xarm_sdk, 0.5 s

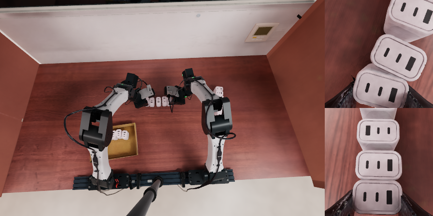R 429 -86 44, -1 60 -80, 100 -1 -1, 43. L 430 64 41, 13 -42 -90, -95 -32 1, 44. Camera 49 -18 915, 36 -2 -93, -5 -100 0
right.set_servo_cartesian([428.7, -85.7, 44.2, -179.0, -37.2, 88.9])
right.set_gripper_position(392)
left.set_servo_cartesian([430.1, 63.6, 41.0, 179.2, -25.9, -70.7])
left.set_gripper_position(405)

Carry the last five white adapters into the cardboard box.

right.set_servo_cartesian([423.7, -65.0, 48.7, -179.2, -39.1, 91.5])
right.set_gripper_position(274)
left.set_servo_cartesian([420.9, 34.9, 47.4, 178.4, -29.1, -75.3])
left.set_gripper_position(277)
